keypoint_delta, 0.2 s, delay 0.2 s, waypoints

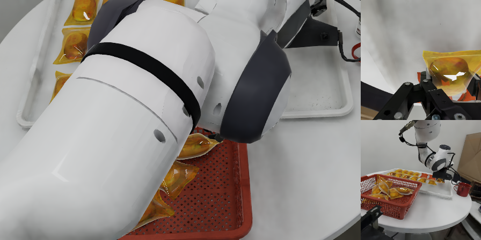R 137 815 943, 6 82 57, -100 3 6, 49. Camera 855, -9 76 64, 99 12 0

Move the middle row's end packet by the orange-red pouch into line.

R503470492456506496535502492
